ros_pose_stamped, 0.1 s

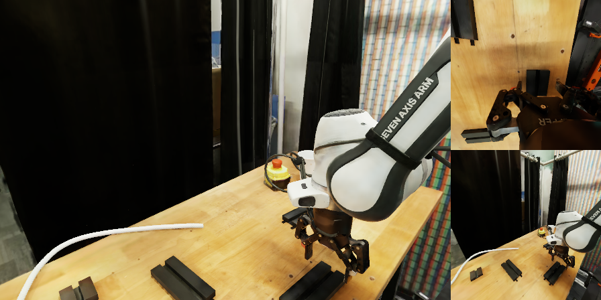R 350 71 31, -3 0 -100, -99 -11 3, 84. Camera 87 492 482, 78 -51 -35, -56 -83 -4
pose: {position: {x: 0.3495, y: 0.0710, z: 0.0309}, orientation: {x: 0.743, y: -0.669, z: -0.012, w: 0.008}}
gripper: {position: 0.0842}

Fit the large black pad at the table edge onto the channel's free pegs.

pose: {position: {x: 0.3497, y: 0.0677, z: 0.0273}, orientation: {x: 0.738, y: -0.675, z: 0.001, w: 0.001}}
gripper: {position: 0.0841}
